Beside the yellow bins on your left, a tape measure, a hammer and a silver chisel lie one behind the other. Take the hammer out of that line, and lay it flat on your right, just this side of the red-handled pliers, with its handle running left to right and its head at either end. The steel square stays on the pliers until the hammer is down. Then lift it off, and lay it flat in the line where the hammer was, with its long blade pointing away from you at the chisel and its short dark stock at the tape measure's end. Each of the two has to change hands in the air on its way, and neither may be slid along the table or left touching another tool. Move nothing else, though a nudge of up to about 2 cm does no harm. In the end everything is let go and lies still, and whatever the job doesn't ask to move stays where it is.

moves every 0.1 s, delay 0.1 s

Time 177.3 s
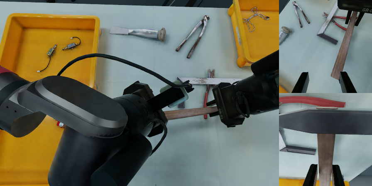C573 R563634270469595494512498401021e622560224 L515610272544581539548516414053e427549270

R543516471501508498490e515481459
R540513471501507496490e512479464
R535509474501505496490e509480471
R529506477501503497490e507482477
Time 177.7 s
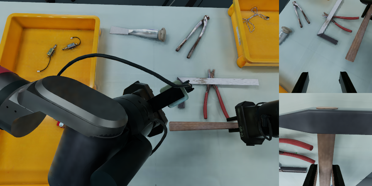C573 R580640259472596499501499400021e628552208 L515610272544581539548516414053e427549270

R522504483501502497490e505485484
R512503489e502491491
R504501496e501497497
hold
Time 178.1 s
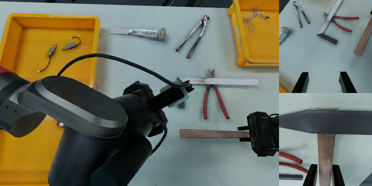C573 R588641253475597500498500400021e629547202 L515610272544581539548516414053e427549270

hold
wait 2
R500502499 L501500502498495499500
R500504499 L502501503497490498500
R501509499 L502503506496486498500
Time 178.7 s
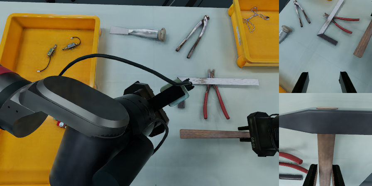C573 R588641253475597501499500400021e629547202 L515610272544581540552514416053e428550270

R500512500 L502504508495484498500
R499513501 L503505509495484498500
R499513501 L504505509495484498500
R500514500 L504505509495483498500
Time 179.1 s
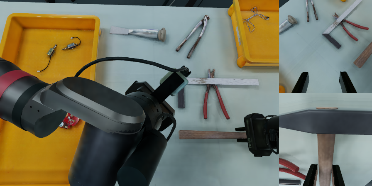C573 R588646253475597500499500400021e628551202 L517611275537582544571506430053e432555270

R500514500 L504505509495483497500
R499513500 L503505509495484497500
R499513501 L503505509495484498500
R499510500 L503505509495483498500
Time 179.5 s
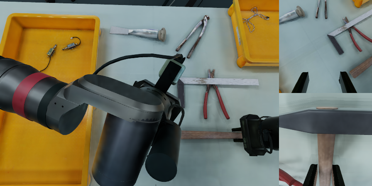C573 R588651253475597501499500400021e626554202 L519613279530584546586497449053e437560268

R499506500 L504505509494483498500
R499503500500500500523 L503505509494484498500
R500502500500500500523 L503505509495484497500
R500501500500500500518 L503505509495483497500
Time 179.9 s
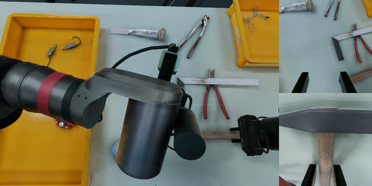C573 R588653253475597501499500400032e626556202 L521614283522586545596490472053e443564267

L504505509495483498500e515499503
R500499500 L504505509495483498500e514496505
R500496500 L503504510495484498500
R500491499 L503504509495484498500
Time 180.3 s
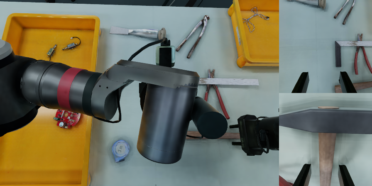C573 R588653253474597501499501400042e626555203 L523616286515589543599484498053e449565267

R501489498 L503504509495484498500
R501488499 L503505508495484498500
R501486499499501499500 L503505509495483498500e512494504
R501492499 L502504505496490499500e506490508
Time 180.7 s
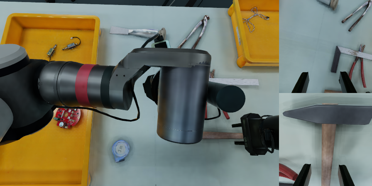C573 R587648253475597501498501400042e627553203 L524618290508592539595481524053e454566267

R499493501498504499511 L502501506498493499500
R497490503497507498511 L501503506497490499500
R497489507498507498506 L502503506497490499500
R497490508497509497500 L502504506496489499500e507491505
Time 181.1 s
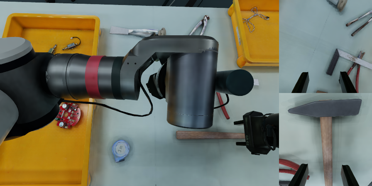C573 R586644254476597500491498400052e628552203 L526619292506593536590480538053e457564268

R496491509496511496500 L502504506496487498500e507489507
R494493509498509497500 L501502507498490499500
R494494509497510497500 L501503505497490499500
R494493509496512496500 L503503507496487498500
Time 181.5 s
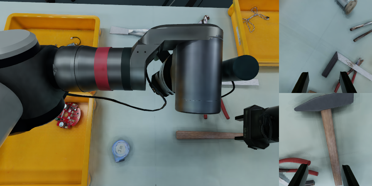C573 R585641258481598498475494403053e627554206 L527620294503595532582480553053e460562269

R494494508497509497500 L502503506496489499500e507491505
R494494507497509497500 L502503505496490499500e506488506
R494493509496512496500 L501502509497489499500
R494494509497509497500 L501503506497490499500
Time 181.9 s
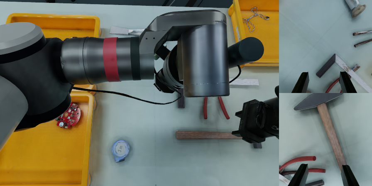C573 R583638261486599496459490409053e625557211 L528621297500596526571481568053e464559270

R494493509497511497500 L503497507496488498500
R494492510495515496500 L505492508495484497500e509487506
R492490513495515495500 L505489510495483497500e510483507
R491490513495515495500 L504489511496484498500
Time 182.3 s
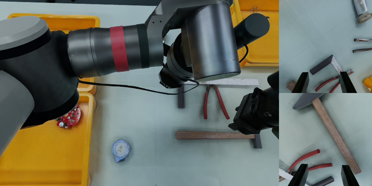C573 R580634265490599492441488420053e622561217 L530620299499598520555484582053e467557271

R491491513495515496500 L504490510495484498500
R492491512495515496500 L504490509495484498500
R494493509496512496500e498494522 L503492508496485498500e507486505
R495495506498508497500e503488519 L502495505496488498500e504485506
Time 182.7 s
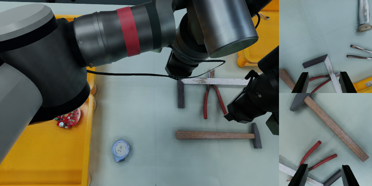C573 R577630270494599487424487436053e618565226 L532616303499599513533488594053e471553272

R501498503499503498500 L499497505499494500500
L498499503
L498501501
L498501501
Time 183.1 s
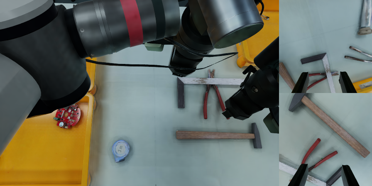C573 R576629271495599485421488440053e619562230 L532615304500599511525490596053e472550273

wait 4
R497501502501502500500 L497500500499504500500
R494502504501504500500 L494501500498508499500
R490503507502505499500 L491502501498512499500
R489504508503507499500e498498509 L489503501498516500500
R489505507503507499500e499496510 L488502500497517500500e486494505
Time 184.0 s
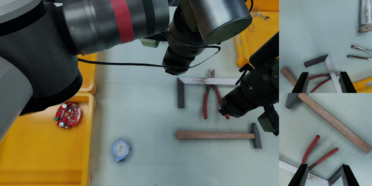C573 R573630274495599488417490445053e617563231 L529615305501600508539492592053e469550274

R491505508503507498500 L487503500497517500500e486494505
R489505509503507499500 L487501503498517500500
R488504508503507499500 L488502501497517499500
R493502504501504500500 L493502500498509499500
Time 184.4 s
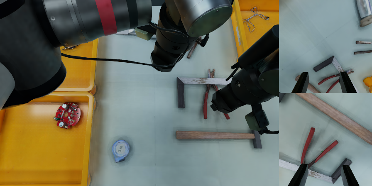C573 R569632277496600493411494454053e616564234 L524616305503600503562496578053e463548276

R493503504501504500500e498498507 L493502500498509500500
R490504507503506499500e496499509 L491502499498516500500
R490504508503506498500 L487502502498517500500
R488504508503507499500 L487503501497517499500
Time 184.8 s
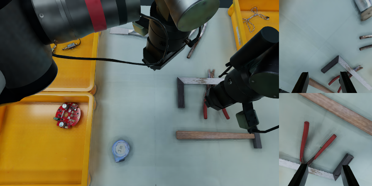C573 R566634280497600497408496461053e614565236 L520617306503600500577498564053e460548276

R488505508503507499500 L487503501497516499500
R488505507502507499500 L486503501497516500500
R489505507502507499500 L487503501497517500500
R489504508503507499500e492503508 L487503501497516500500
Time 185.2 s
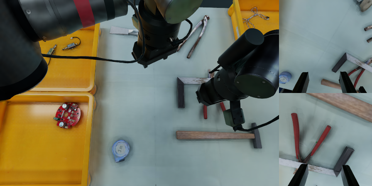C573 R561636283498600501404499471053e610568238 L515618306504600494591499542053e457547277

R489504507503508499500e492502508 L486503501497516500500
R488504509503507499500 L486503500497517500500
R492503505502504499500 L491502500498509501500
R493503504502504499500 L492502500498509501500
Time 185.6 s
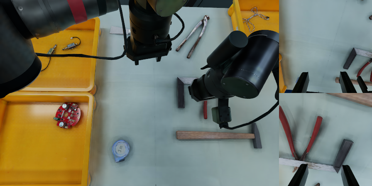C573 R557637286500600505402501481053e606570241 L510619307502599490598500520053e455547277

R491504506502506499500 L489502500498515500500
R488504507502507499500 L490502501498513500500
R490504507502506499500 L492502501498508500500
R493503504502504499500 L496501499499505500500
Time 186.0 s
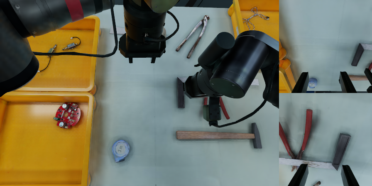C573 R554639289502600509401503490053e602572242 L506619307500599487600500502053e454546277

R494502504502504499500 L498500499
R492503504501504499500e487511497
R492503504501505500500e485513495
R495502501501503500500
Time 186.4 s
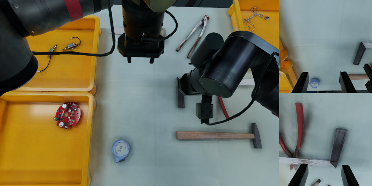C573 R551640291504599511400504496053e598575243 L505619307500599487600500499053e454546277

R497502501501502500500
R496503502501503500500
R495504503500503500500
R494503503500502500500e487509496
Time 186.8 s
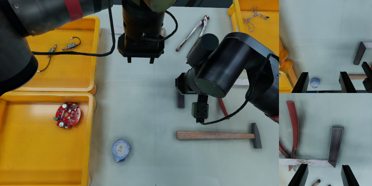C573 R549641292505599512400505500053e595577242 L505619307500599487600500499053e454546277

R495501503501502500500e487510494
R496503500
R498503501
R497502501500501499500
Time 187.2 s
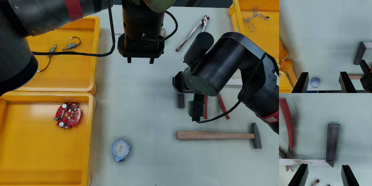C573 R548642294505599513400505502053e591580241 L505619307500599486600500499053e454546277

R496502502e491506496
R497502501500501500500e491507495
R498502500
R499502500
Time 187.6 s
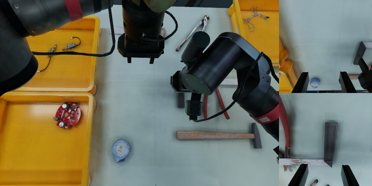C573 R546642294505599513400505503053e589581240 L505619307500599486600500499053e454546277

R498501500501501500500
R497501501
R497501500
R498502500e493505496
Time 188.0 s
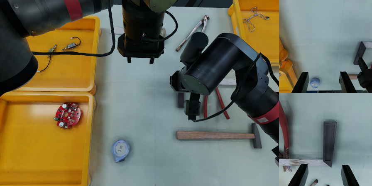C573 R546643295506599514400505503053e588582240 L505619307500599486600500499053e454546277

R498502501e492505496
R499502499
R499502500
R499502500
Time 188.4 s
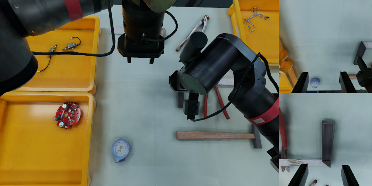C573 R545644295506599514400505503053e586583239 L505619307500599486600500499053e454546277

R498501501 Le500495502
R497501501 Le500495502
R498501501 L500499502
Re495503498
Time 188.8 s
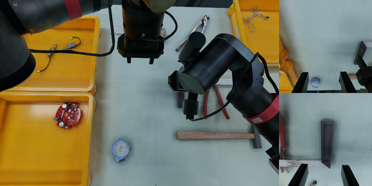C573 R545644295506599514400505504053e585583239 L505620307499599486600500499053e454545278

Re495503498
hold
hold
hold
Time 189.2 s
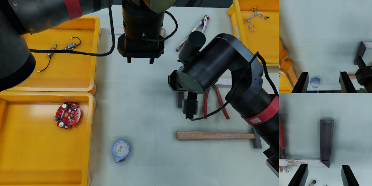C573 R545644296505599514400505503053e585583239 L505619307500599486600500499053e454545278

hold
hold
hold
hold
R500503500500501500490
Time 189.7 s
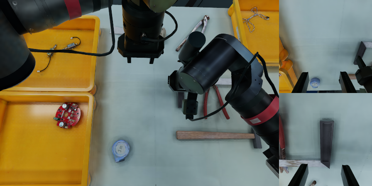C573 R545644296506599514400505504053e584583239 L505619307500599486600500499053e454545278

R500507501500501500490
R500511501500500500494
R501513501
R500514500
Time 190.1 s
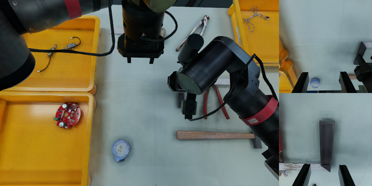C573 R545647296506599514400505505044e584584238 L505619307500599486600500499053e454545278

R500514500
R499512500
R499510500e493504495
R499506500500500500460e494504496
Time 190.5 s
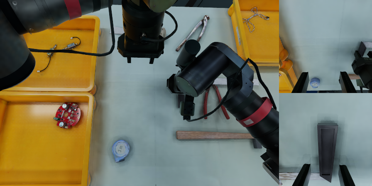C573 R546653296506599514400506504044e583584238 L505619307500599486600500499053e454545278

R499502500500501501460
R501501500500500500472
R501501499500500500478
R501501499500500500477
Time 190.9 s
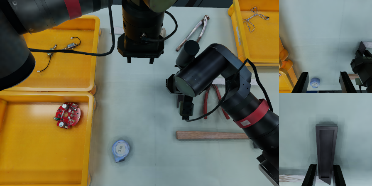C573 R545653296506599514400505504023e582585237 L505619307500599486600500499053e454545278

R501501500500500500477
R501495500
R501489500
R499478499500499500490
R498471499500498500490
R495469495501493501490
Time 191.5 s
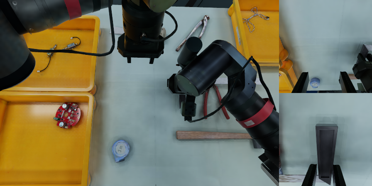C573 R545648295506599512400506503023e583585237 L505619307500599486600500499053e454545278

R493471491501489501490
R492476487500486501490
R490479486500484501490
R490486488500483500490e514490509
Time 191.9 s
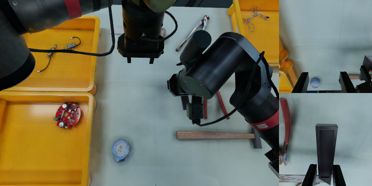C573 R542637290502599513401504486023e586583238 L505620307500599486600500499053e454545278

R489493491500483501490e514488512
R494496497500489501490
R492498496500487501490
R489499494500482501490
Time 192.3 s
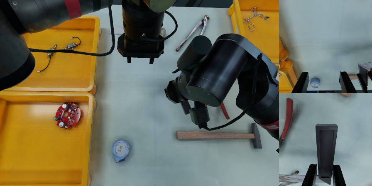C573 R539634286499599512406503465023e591580240 L505620307500599486600500499053e454545278

R488499493500481501490e509488513
R488499494500481501490e509487515
R489499495500480500490
R488499493500481501490
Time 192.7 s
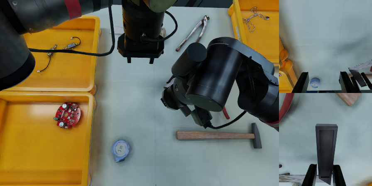C573 R534635283494599510420502440023e593577244 L505619307500599486600500499053e454545278

R488499493500481501490
R488500493500481501490
R487498494500481502490e502490513
R488498494499481501490e501489514
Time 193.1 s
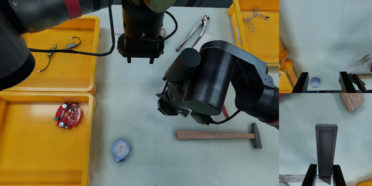C573 R529635279490599507440500420023e593575247 L505619307500599486600500499053e454545278

R494498498500489500490
R492496498500491501490
R489493497500487501490
R488492498500488501490
